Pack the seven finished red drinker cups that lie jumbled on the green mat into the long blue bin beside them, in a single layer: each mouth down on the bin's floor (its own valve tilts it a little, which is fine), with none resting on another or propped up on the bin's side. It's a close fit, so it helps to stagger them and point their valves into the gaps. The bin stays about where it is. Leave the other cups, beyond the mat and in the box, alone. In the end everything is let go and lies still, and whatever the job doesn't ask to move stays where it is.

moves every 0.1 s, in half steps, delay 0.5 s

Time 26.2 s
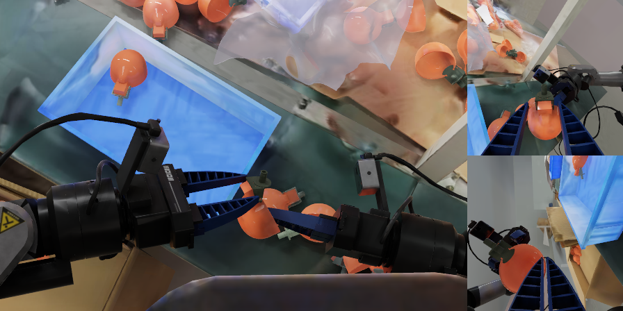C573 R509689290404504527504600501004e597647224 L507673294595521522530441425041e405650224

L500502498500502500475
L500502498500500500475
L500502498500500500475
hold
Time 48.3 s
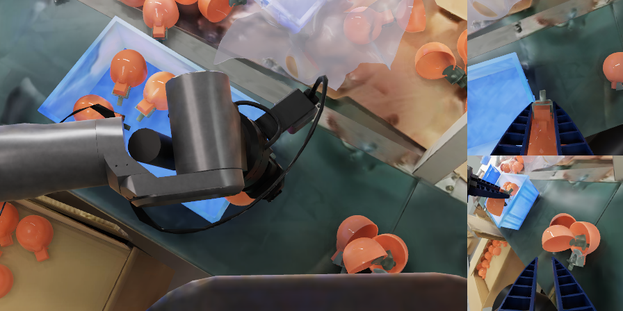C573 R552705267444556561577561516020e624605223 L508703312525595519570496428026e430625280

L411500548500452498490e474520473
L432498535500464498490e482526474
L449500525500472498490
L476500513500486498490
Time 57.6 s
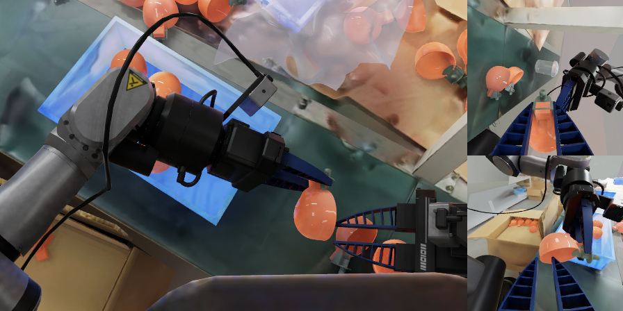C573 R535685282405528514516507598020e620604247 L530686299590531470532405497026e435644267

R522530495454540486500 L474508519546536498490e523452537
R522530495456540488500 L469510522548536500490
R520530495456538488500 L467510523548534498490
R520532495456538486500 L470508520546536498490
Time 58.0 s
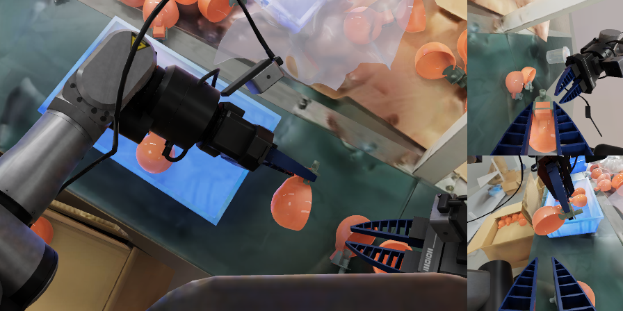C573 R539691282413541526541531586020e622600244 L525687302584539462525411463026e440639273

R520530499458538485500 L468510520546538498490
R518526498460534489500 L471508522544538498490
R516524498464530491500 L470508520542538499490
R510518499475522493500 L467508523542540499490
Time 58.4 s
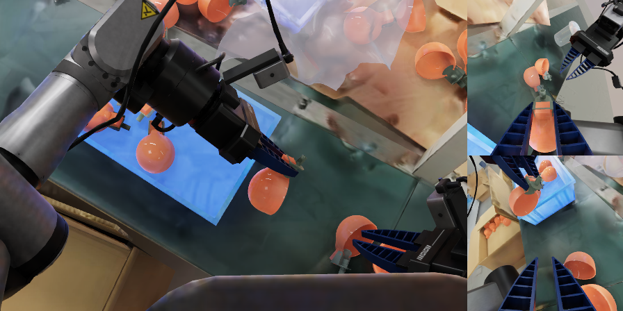C573 R544699282429562533569552550020e623596241 L519690306573553457506433426026e445630280

R506512499481518494500 L467510523542542499490e494468515
R504508497490510497500 L469508522540544501490e496468515
Re502512486 L461512523541546505490
Re502510484 L467510523538546501490
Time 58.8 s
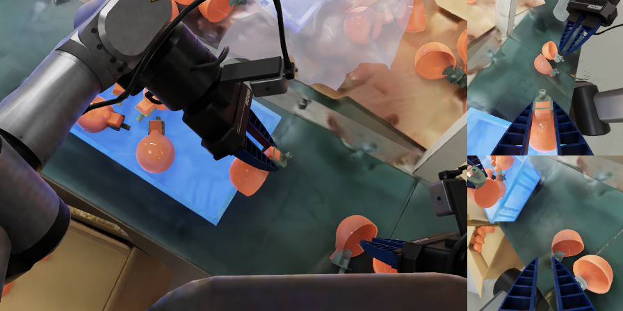C573 R548705282444577529582555514020e623596240 L513692309562566457481460410026e446625283

R504502497 L467510524536546501490
R504502497 L467510524535546504490
R504502497 L467508524535548506490
R504502499 L465508523533548506490e483474508
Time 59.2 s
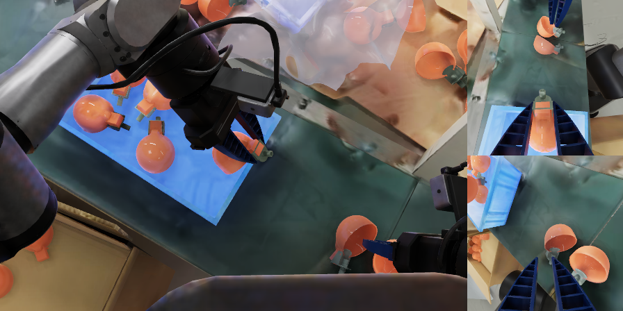C573 R549706282447581527584554504020e623598239 L507694313550577460455484412026e446621285

R504502499 L465508523533550506490e483474508
R504502499e501508490 L461510525532550510490
R504502499e502508488 L465510523530550510490
R504504497 L467508523529552508490
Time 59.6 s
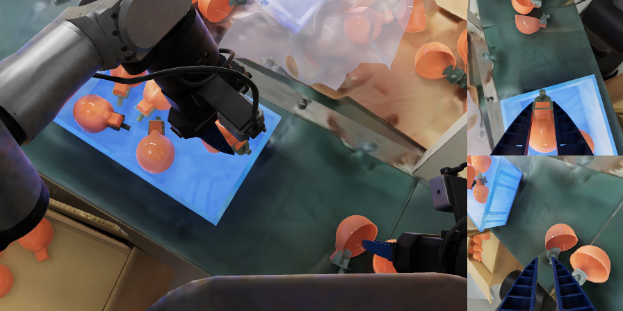C573 R549706282447580527584554503020e624599238 L501696317536587467427505432026e445618286

R504504497 L465510523529552508490
R504504497 L465510525530550510490
R504502499 L467508523530550510490
L470506520527546509490
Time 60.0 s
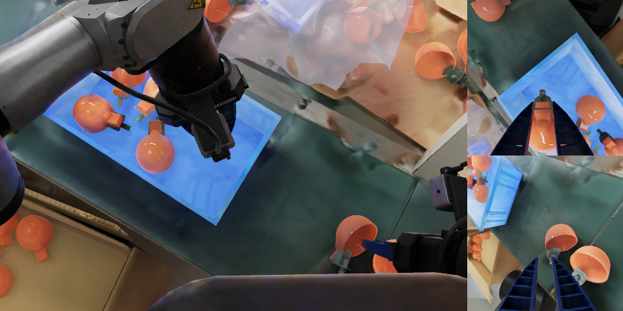C573 R549706282447580527584554504020e624599237 L494699322521595478407513465026e442614287

L470508518523542509490
L476506513517532506490
L481504511513524504490
L489502506508512503490
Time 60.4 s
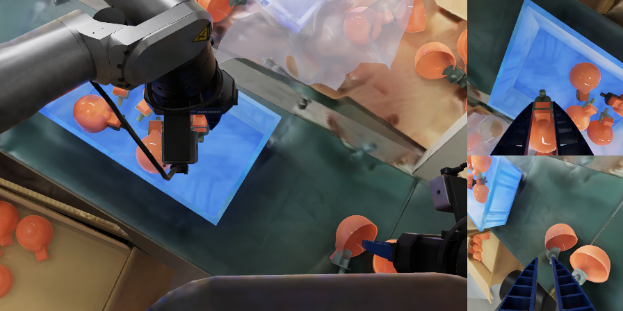C573 R549706282447580527584554504020e624600236 L488701327509599493401510505026e437612287

L494502501
hold
hold
hold
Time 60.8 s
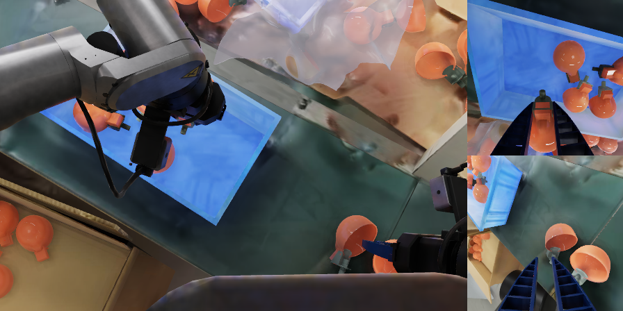C573 R549706282447580527584554504020e624600236 L483702330504600508406501534026e432610286

hold
hold
hold
hold
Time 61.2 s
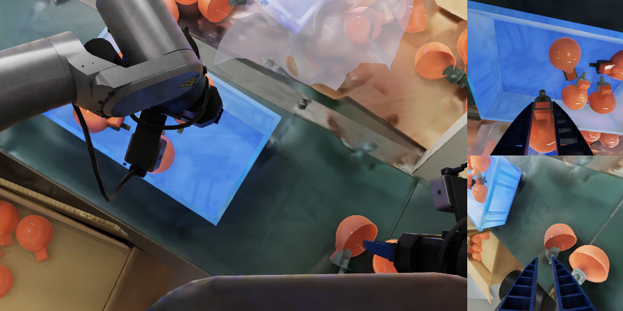C573 R549706282447581527584554504020e624600236 L482703330504600509407500536026e431610286

R487518506498498498500 L500520502500504498490
R476536513494498499500 L501542504500510498490
R464544519 L498570500498506498490
R464548519496498503500 L502584498
R469538512 L499580496
R479526511e486540500 L501566496
R487518506e491530493 L502542498
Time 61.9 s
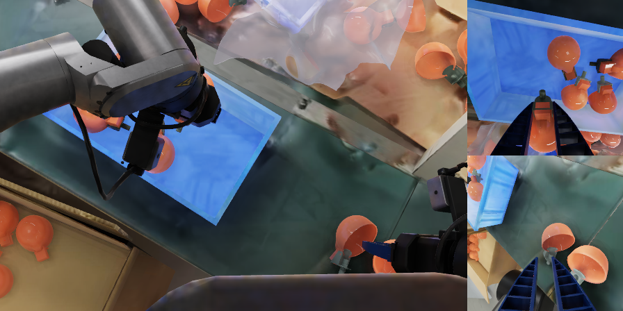C573 R548709282448582525585553503020e623603237 L482705331505599509407501538026e431612286

R488512502 L501528496
R492506501 L502516500
R496502501 L502512498
R498500500500502500481 L504506499500500500514
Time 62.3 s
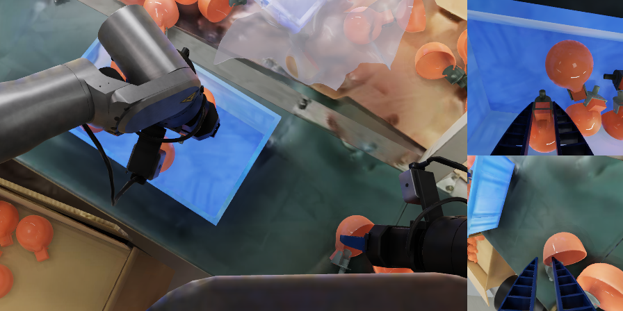C573 R542718286447582523584554503020e620613241 L482721332506599509408502539026e436620284

R496500501500500500481 L504502499500500500508
R494498499500500502492 L502500500500500500506
R496498499
hold
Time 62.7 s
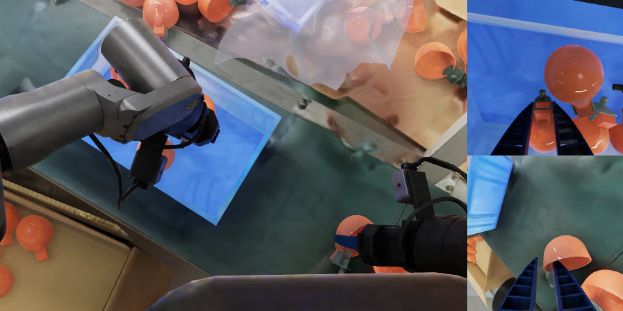C573 R541719286447582523584554503020e619616240 L481725331506599508408502539026e438623283

hold
hold
hold
hold
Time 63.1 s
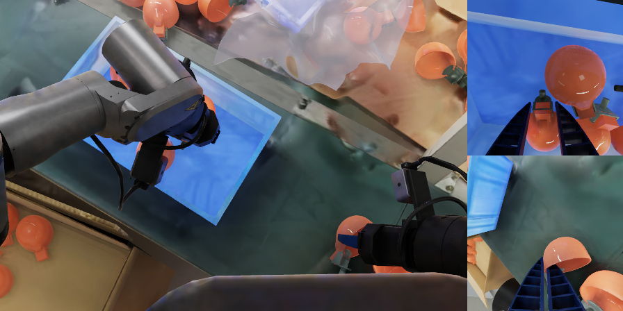C573 R541719286447582523584554503003e619616240 L482726331505599508408502539034e439624283

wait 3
R500490500 L502470500
R500478500 L502438500
R500454502508496501498 L499402506498496498500
R500434502516494502498 L499382504491492495500
R490418501533490504498 L507398495481480490500
R478412499547484506498e517486415 L512426484472468488500
R467434492549484508498e505520400 L513454476464460485500
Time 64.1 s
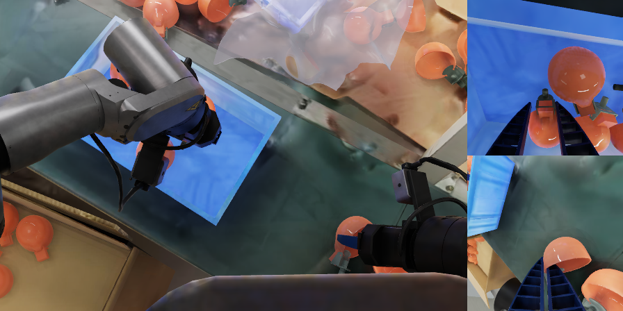C573 R541717286447581523584554502003e620614239 L482720330505600508408502539033e437620284

R467458496550486510498 L515468474461458483500
R457468496550486510498 L518478469459458483500
R455470498551486507498 L518480465459458483500
R454472500552486509498 L520480465459458483500
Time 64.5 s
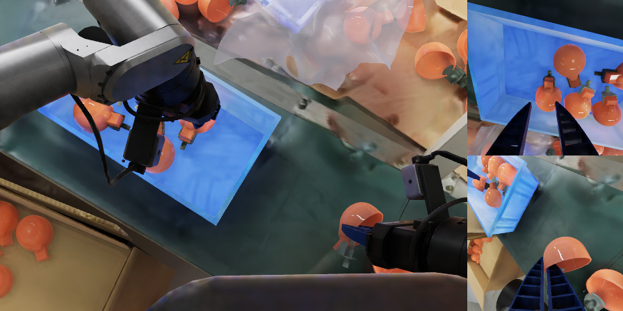C573 R539704288444575535582553519003e622610233 L483703328509600497405509528033e433612286

R456474502550486510498 L518480465459458483500
R454474500549486508498 L518480465459456483504
R454472500551484507498 L516480466459456483500
R454472502551484507498e476544515 L514480468459458483500e474516489
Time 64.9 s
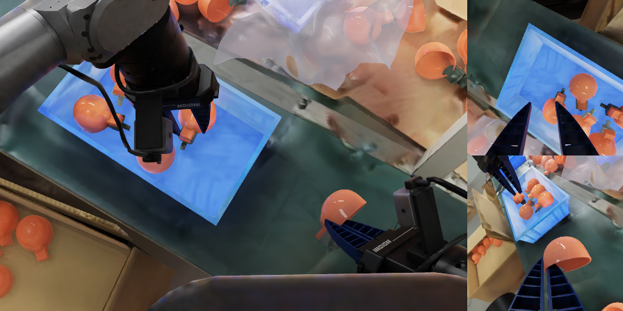C573 R530692288433551554574542553003e620617215 L486696321527592472404525490033e435613286

R452474504551484507498e478542535 L514480468459458483500e466516486
R454476502545486506498 L510484468458458485500
R458478501541486505498 L509484464458458485500
R468484502533490504498 L514480466459458483500
